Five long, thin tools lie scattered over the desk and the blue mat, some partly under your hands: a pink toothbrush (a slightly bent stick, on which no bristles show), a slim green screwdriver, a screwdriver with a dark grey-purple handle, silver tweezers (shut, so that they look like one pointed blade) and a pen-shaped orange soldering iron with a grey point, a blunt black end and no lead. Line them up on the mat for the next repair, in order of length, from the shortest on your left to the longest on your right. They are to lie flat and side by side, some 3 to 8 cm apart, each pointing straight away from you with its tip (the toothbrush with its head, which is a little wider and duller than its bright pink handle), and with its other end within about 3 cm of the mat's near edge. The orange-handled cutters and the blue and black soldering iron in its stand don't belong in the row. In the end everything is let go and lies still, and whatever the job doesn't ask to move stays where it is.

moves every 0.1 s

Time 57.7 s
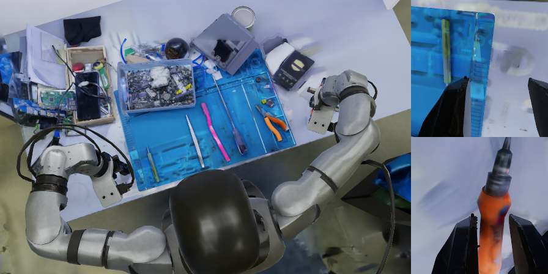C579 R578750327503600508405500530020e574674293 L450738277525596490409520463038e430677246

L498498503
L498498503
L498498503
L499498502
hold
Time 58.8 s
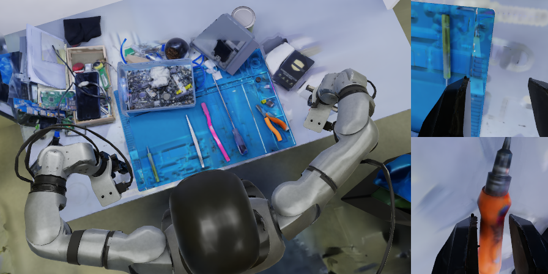C579 R577750327503600507407501537020e573674293 L449737278525596491410520462038e430677246

R480501499497518502490
R476501498496520502490
R469501497496522503490
R468500498496523502490
R463499497496523503490
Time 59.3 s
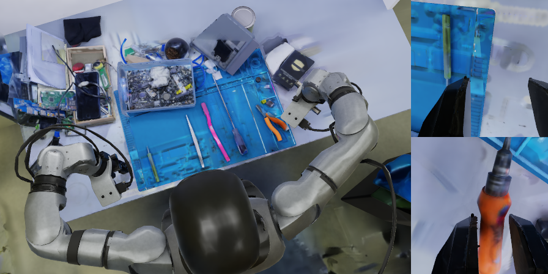C579 R566750327503600501424502565020e573674294 L449737278525596491410520462038e430677246

R461499496495523503490
R456500494495522504490
R454500493495522503490
R466499494497515502490
R466499494497514502490e493506505
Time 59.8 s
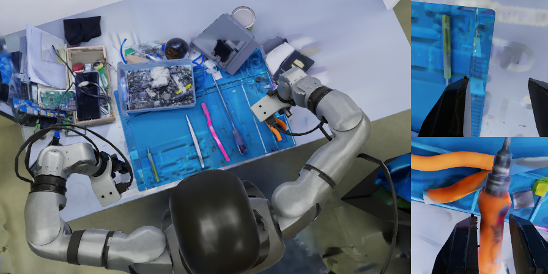C579 R550750325499600494447504585020e570674296 L449737278525596491410520462038e430677246

R463499493497515502490e491507506
R461498494497514503490
R461497493497514503490
R459497493497514503490
R457497492497514503490
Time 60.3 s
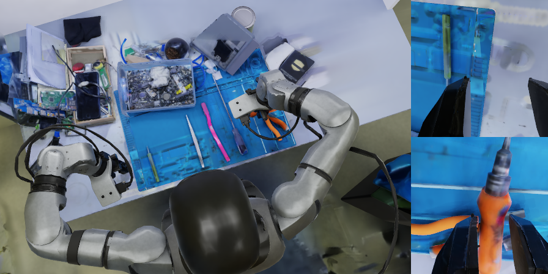C579 R535750321496599490467508594020e564677299 L449737278525596491410520462038e430677246

R457497491497514502490
R457496491498515502490
R457496491498515502490
R457496491498515502490
R456496491498516501490
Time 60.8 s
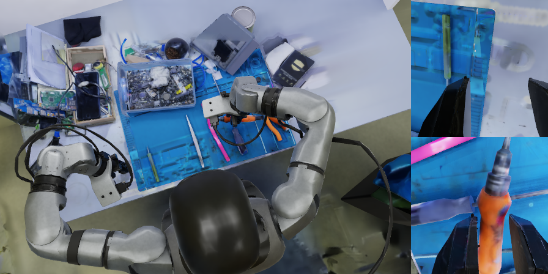C579 R518750317492599487488512599020e554681303 L449737278525596491410520462038e430677246

R459495492498515501490
R460495491498516501490
R458495491498518501490e468517499
R464495492498515501490e472515498
R466496491498517500490
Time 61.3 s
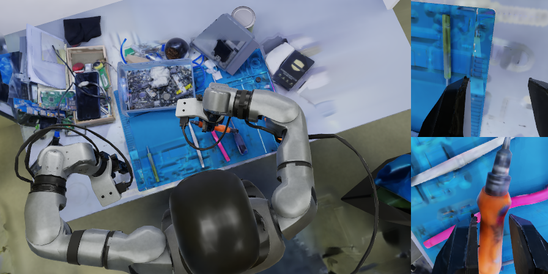C579 R503749312490598485509516598020e541686303 L449737278525596491410520462038e430677246

R464496492499520500490
R471497490497514501490
R475496492497515500490
R475497493498518498490
R466497486496521499490
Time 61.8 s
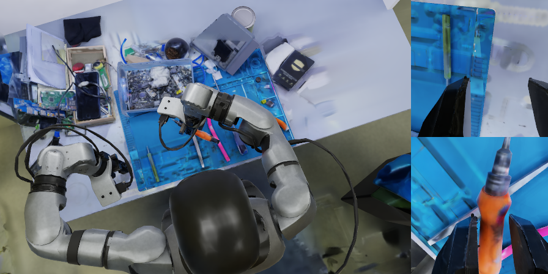C579 R490749309489599487538516591020e528691299 L449737278525596491410520462038e430677246

R472498487496523498490
R476498489496522498490
R475497487495522500490
R479497490496522499490
R480497490496522500490
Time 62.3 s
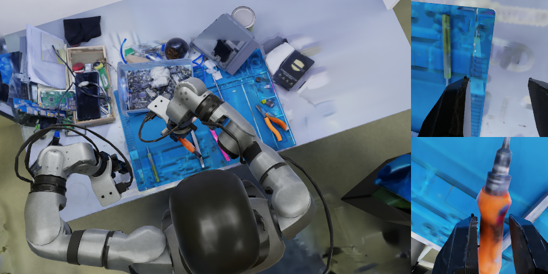C579 R483750305490599486567517572020e519693294 L449737278525596491410520462038e430677246

R484500490495522499490
R485501491496522499490
R487503493497520499490
R488505495498518500490
R490507498499516501490
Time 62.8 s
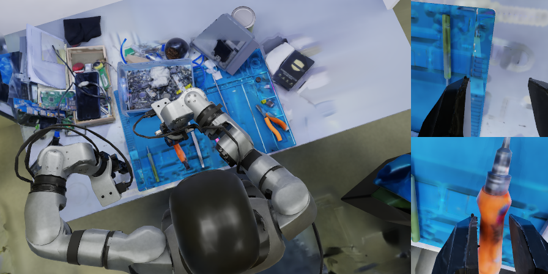C579 R481753302490598483587517546020e519699290 L449737278525596491410520462038e430677246

R491510498500514501490
R491505499501508502490
R491504500502504502490
R493506500503502501490
R495508499502502500490
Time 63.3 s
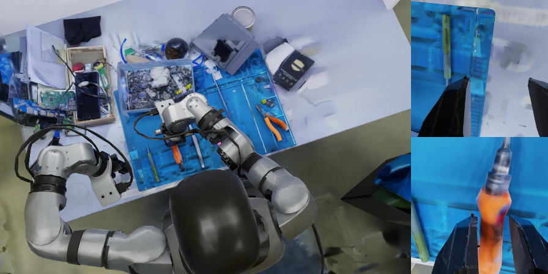C579 R480757302488598484592517534020e519701289 L449737278525596491410520462038e430677246

R495508499502502500490
R494505498
R494504499502501501490
R494504499
R494505499502501501490
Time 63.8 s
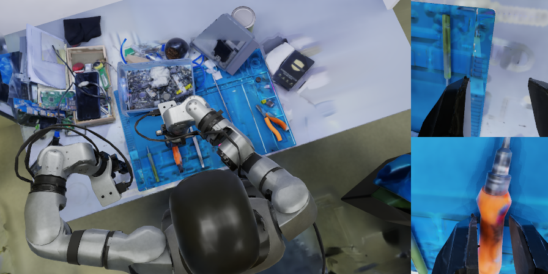C579 R480760302488598484594517530020e519701289 L449737278525596491410520462038e430677246

R495503499502500500517
R494501499502499501517
R495501499502499500513
hold
hold
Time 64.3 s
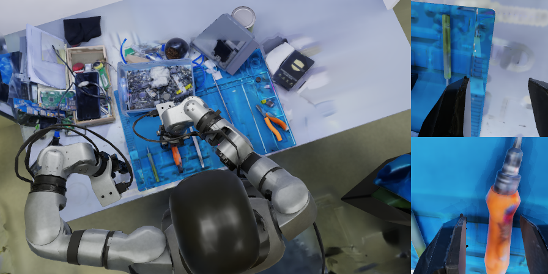C579 R478760301486598483594519529035e519701289 L449737278525596491410520462038e430677246

hold
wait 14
R500494500502498500511
R500486500502496500511
R499476501502493502507
R493467503503491506500
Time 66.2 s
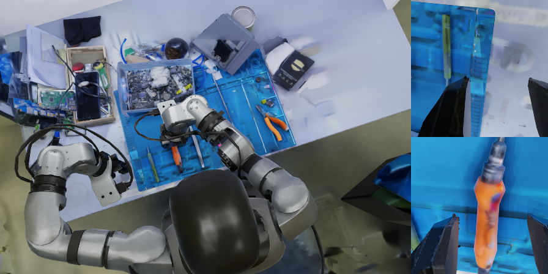C579 R480756302489598484593516533045e520703288 L449737278525596491410520462038e430677246

R496475511509490508500
R500485517514490510500
R508492523518490511500
R512493526521489512500
R519492526521489511500
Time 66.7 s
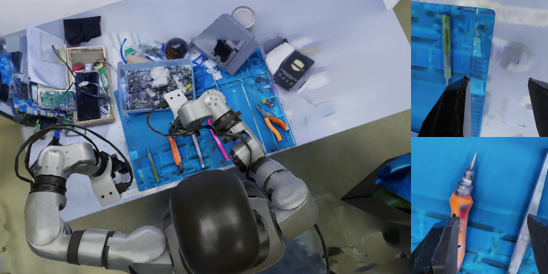C579 R486753311477597501586519546045e528708288 L449737278525596491410520462038e430677246

R522491525521490511500
R516491517516492509500
R517490514514493508500
R520489513512494508500e540500502
R529490517513495507500e549496502
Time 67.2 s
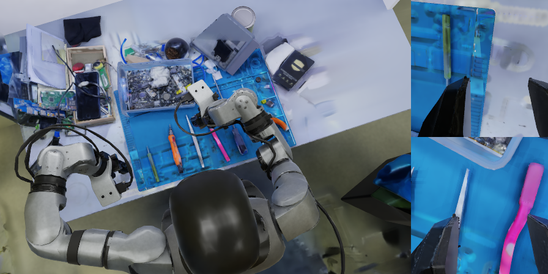C579 R500751321468593520581516556045e544711288 L449737278525596491410520462038e430677246

R513491508509495507500
R509491503507494508500
R518490508507496507500
R529490513509498505500
R526488512507498506500e536484496
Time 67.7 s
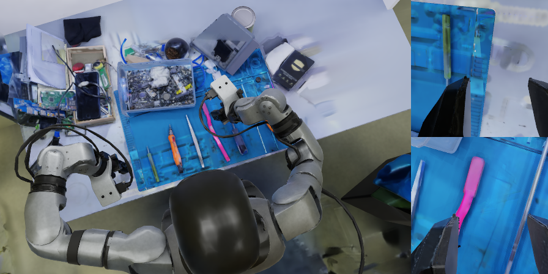C579 R512748325461588527578516560045e560708287 L449737278525596491410520462038e430677246

R524488512506499505500e532483496
R519490510505499505500
R511492505503498505500
R512492507503499503500
R510493506503499503500
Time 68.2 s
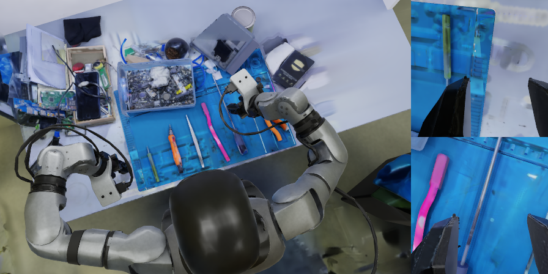C579 R521746329458586530577517561045e569702286 L449737278525596491410520462038e430677246

R508494505502500503500
R505494505502500502500
R503494505
R505495505
R506495506
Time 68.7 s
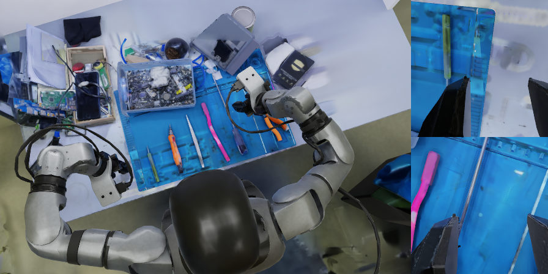C579 R525745330457585529577518561045e572700285 L449737278525596491410520462038e430677246

R505495505
R505495505
R503496504
R501497503
R499498502
